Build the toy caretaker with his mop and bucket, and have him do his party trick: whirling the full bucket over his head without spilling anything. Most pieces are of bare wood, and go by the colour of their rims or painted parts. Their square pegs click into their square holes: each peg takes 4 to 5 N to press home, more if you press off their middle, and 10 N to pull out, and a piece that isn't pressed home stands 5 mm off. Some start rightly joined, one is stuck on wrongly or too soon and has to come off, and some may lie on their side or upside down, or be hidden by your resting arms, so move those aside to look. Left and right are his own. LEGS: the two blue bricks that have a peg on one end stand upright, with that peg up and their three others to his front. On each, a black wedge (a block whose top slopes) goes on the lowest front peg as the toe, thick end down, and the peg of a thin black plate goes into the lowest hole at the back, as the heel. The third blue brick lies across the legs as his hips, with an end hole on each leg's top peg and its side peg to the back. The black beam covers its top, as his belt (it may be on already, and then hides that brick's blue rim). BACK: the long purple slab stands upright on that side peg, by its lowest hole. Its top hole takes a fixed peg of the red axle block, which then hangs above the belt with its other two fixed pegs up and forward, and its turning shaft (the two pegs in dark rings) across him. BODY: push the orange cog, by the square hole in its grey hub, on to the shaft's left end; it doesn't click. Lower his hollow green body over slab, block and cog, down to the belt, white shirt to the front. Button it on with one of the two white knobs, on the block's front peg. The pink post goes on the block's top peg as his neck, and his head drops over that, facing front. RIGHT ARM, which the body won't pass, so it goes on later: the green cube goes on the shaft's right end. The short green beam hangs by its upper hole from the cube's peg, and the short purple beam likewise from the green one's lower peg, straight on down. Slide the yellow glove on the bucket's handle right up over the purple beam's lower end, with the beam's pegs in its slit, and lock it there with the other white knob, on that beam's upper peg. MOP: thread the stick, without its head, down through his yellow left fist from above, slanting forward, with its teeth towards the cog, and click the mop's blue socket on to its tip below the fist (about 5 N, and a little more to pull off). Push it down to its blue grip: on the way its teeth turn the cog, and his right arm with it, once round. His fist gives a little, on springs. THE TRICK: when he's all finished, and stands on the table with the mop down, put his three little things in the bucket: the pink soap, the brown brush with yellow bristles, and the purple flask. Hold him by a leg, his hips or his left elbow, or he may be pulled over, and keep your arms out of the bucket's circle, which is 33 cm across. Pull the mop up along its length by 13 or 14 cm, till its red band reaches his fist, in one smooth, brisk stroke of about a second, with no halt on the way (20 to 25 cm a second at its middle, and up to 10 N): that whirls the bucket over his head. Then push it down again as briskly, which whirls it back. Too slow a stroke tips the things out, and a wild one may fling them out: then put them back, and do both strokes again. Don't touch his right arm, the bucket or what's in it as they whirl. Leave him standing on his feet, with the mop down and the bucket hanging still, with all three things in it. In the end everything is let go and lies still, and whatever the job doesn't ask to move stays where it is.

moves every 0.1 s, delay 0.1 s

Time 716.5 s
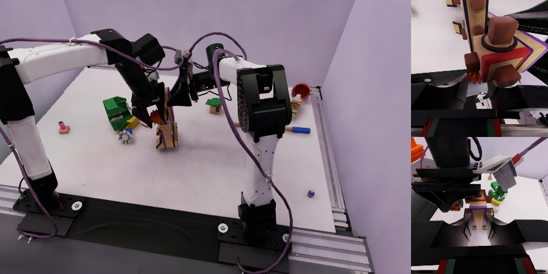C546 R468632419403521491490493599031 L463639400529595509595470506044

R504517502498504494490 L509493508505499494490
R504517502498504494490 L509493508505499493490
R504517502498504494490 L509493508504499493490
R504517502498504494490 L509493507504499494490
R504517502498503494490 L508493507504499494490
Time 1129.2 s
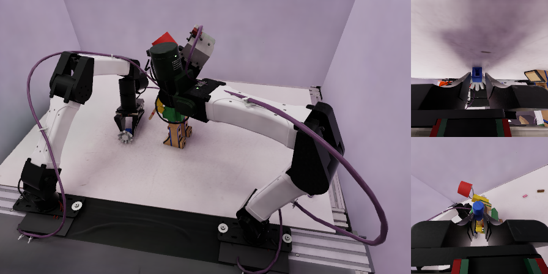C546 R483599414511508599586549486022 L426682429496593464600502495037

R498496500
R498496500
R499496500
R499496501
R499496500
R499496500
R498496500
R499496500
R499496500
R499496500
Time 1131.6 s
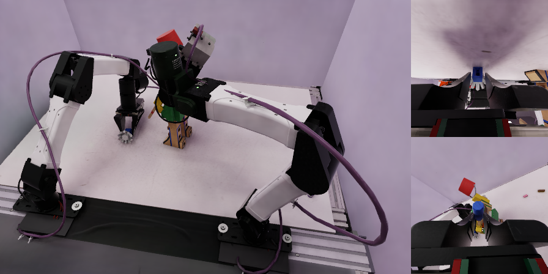C546 R483598414511508599585550486022 L425683429495593464600503494031

L500500500500500500482
L500500500499500500482
L500500500500500500483
hold
hold
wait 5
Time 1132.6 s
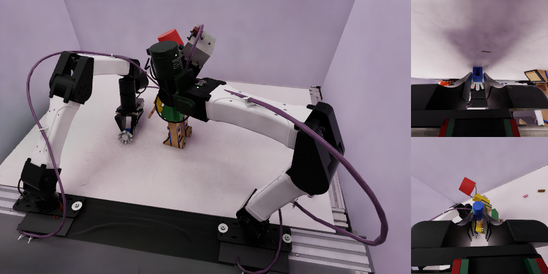C546 R483598414511508599585550486022 L425683429495593464600503494030

hold
L497492498502501500490
L495485495504502500490
L492478491510504500490
L491473491515506500490
L493475491520507499490
L495480495523508499490
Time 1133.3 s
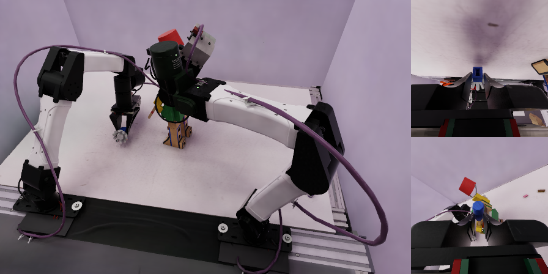C546 R483598414511508599585550486022 L423676425494596472600504491030

L497488497525509499490
L499493500526509500490
L501495503527509500490
L503496506527509500490
L505496508528509499490
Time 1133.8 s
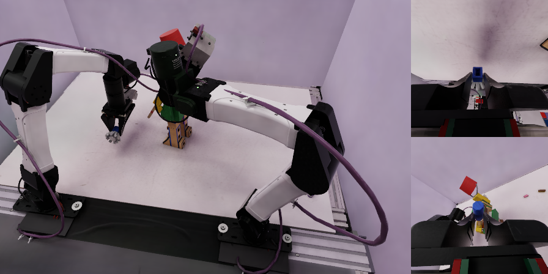C546 R482598414511508599585551487022 L421668418493600502597508479030

L506497509528508499490
L507497510529508499490
L509497512529508499490
L511496515530508499490
L512496516530507499490
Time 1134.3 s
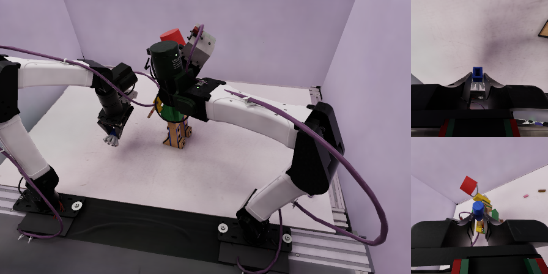C546 R482598414511508599585551487022 L422666414495596529594514470030

L514496517531507499490
L515495518531507498490
L517493519531507498490
L518492520531506497490
L520490521532506497490
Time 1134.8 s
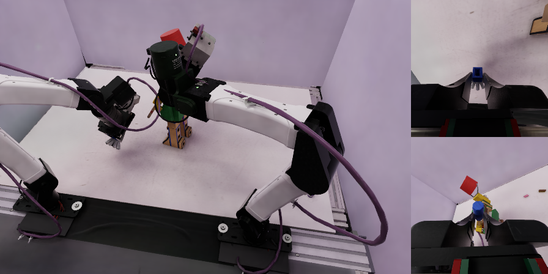C546 R482598414511508599585551487022 L425666413502581558589525462029

L521490521532506496490
L522488522532506496490
L524486523532505495490
L526484524533505494490
L527483524533505494490
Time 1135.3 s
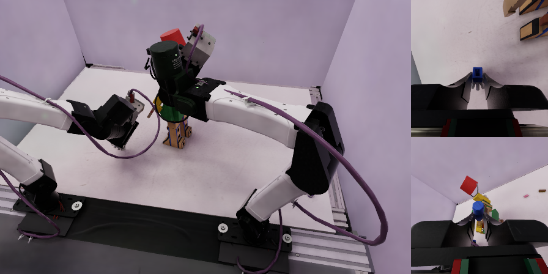C546 R482598414511508599585551487022 L429667414510563577584536459028

L528482525533505493490
L530481526532505493490
L531481526532506493490
L531478526530506492490
L526476522525504490490
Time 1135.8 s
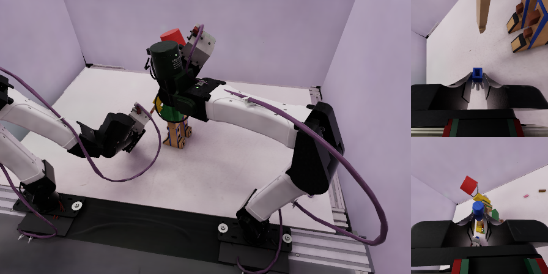C546 R482598414511508599585551487022 L437668419521535591577551462027

L524473521522503489490
L521473518519502489490
L518478517517502491490
L514483514515501492490
L511485513513501493490
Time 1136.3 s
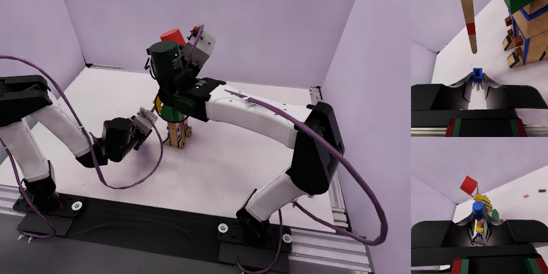C546 R482598414511508599585551487022 L443664424528517594577555467022

L510485513511501493488
L510486513511502493488
L509488511509502493488
L507490510507501493490
L505490508505500493490
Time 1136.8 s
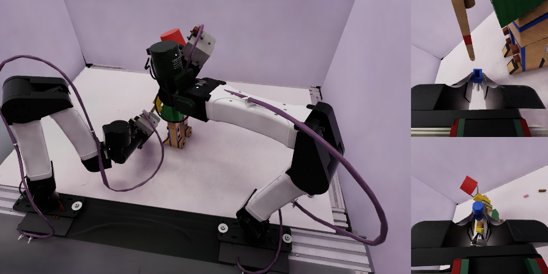C546 R482598414511508599585551487022 L446663426530509595577557470022

L504490507504500493490
L503493507503500494490
L503495507502500495490
L503495506502500495490
L503495506502499495490
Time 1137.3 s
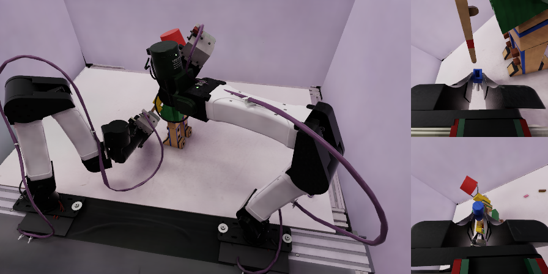C546 R482598414511508599585551487022 L446662426531507595577556471022

L503495506502499495490
L503495506502499495490
L503495506502500495490
L503495506502500495490
L503496506502499496490
L503496505502500496490
L503497505502500496490
L503496505502500496490
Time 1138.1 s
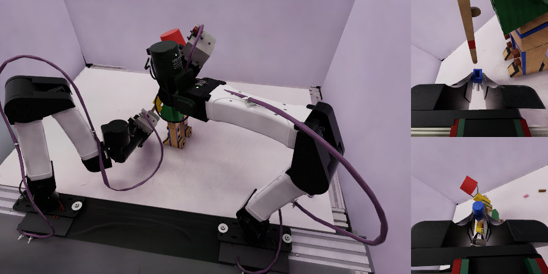C546 R482598414511508599585551487022 L446661426531507595578556471022

L503497505502500496490
L503497505502500497490
L503497505502500497490
L503497505501500497490
L503497505501500496490
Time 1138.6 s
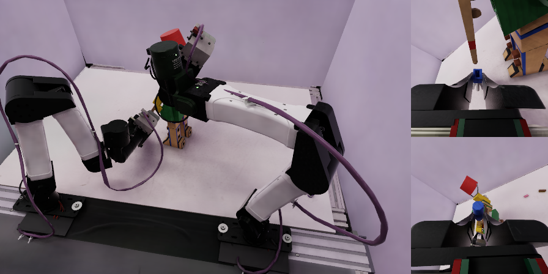C546 R482598414511508599585551487022 L446661426531506595578556471022

L503497505501500496490
L503497505501500497490
L503497505501500497490
L503497505501500497490
L503497504501500497490
R501501499499502500490 L505495505502499496490
R503502499498505501490 L507492505502498495490
R502502498497504501490 L507492505502498495490
R505503498497506501490 L509490505502497495490
R507503497496508501490 L509489504502497495490
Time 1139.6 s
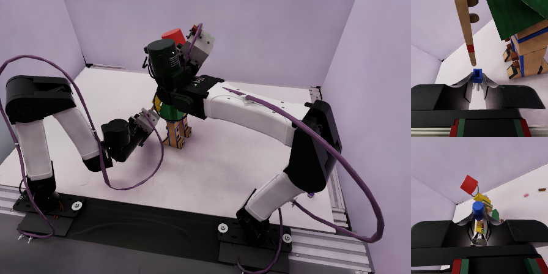C546 R482597414513509599584551484022 L447660427530505595579555472022

R507504496497508501490 L509490503501496495490
R507504496497507500490 L508491503501496496490
R507504496499505500490 L508491503501496496490
R507503496499504499490 L508492501501497496490
R505503496499504498490 L507493501500498496490
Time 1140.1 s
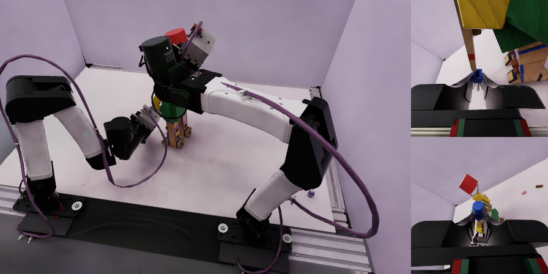C546 R482598414516512598582553480022 L448658428527504596581554476022

R505503496499503498490 L506495500500499496490
R505503497499503498490 L505495501500499496490
R505503497499503498490 L506493501501499495490
R505503497499503498490 L506493501501499495490
R505503497499503498490 L506493501501499495490
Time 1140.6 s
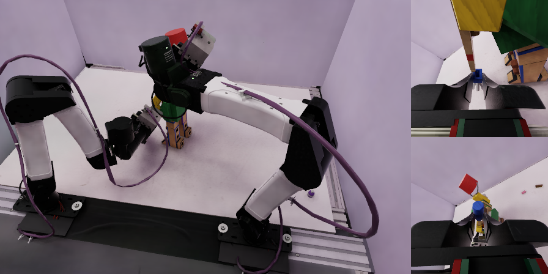C546 R483598414517512598582553479022 L448659428526504596580554476022

R505503497499503497490 L506493501501499495490
R504503497499503497490 L506493501501499495490
R504504497500503497490 L506493501501499495490
R505504497500503497490 L506494500501500496490
R505504497500503498490 L504496500500500497490
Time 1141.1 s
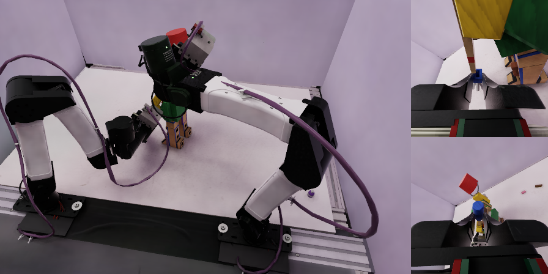C546 R483597414517512598582553479022 L449657429526503597582553477022

R505504497500503498490 L502498499
R505504497500503498490
R505504497500503498490
R505504497500503498490 L501498500
R505504497500503498490 L501498500
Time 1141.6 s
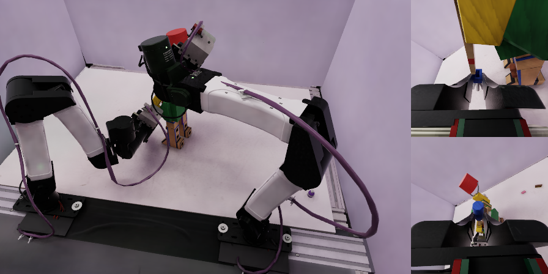C546 R483597414517512598582553479022 L449657429526503597582552477022

R504504497499502498490 L501498500
R504504498 L501498500
R504505499 L501498500
R504505499 L501498500
R504505499
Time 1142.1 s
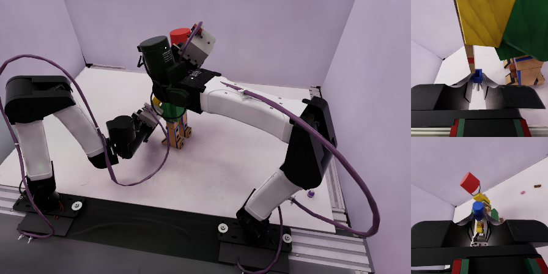C546 R483597414518512598582553478022 L449657429526503597582551477022

R503505499
R504505499
R503505499
R503505499 L498498499501498501490
R503505499 L495496499501496502490
R503505499 L495493499502495502490
R503505499 L495492500502495502490
R503504499 L496494500502496502490
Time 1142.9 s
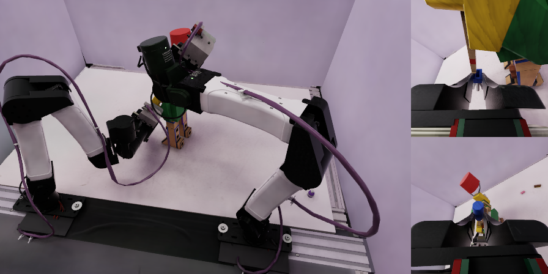C546 R483597414519512598581554478022 L449656428524502597583551479022

R503504499499501497490 L496498500501498503490
R503504499499501497490 L496500500501498503490
R503504499499500497490 L497500500501499503490
R503504499499500497490 L497500500501499503490
R502504499499500497490 L498500500
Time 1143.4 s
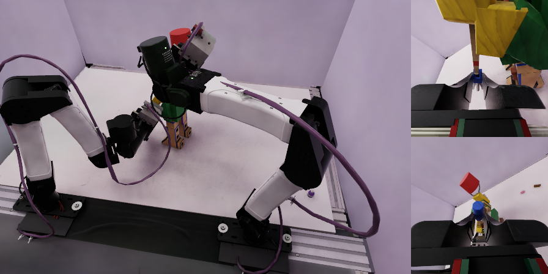C546 R483597414519512598581554478022 L448655428521501598584551481022

R503504499499500497490 L498501500
R503504499499500497490 L498501501
R503504499499500497490 L498500501
R503504499 L498500501
R503504499499500497490 L498501500
R502504499 L498501501
R502503499 L498500501
R501503500 L498501501
R501503500 L498501500
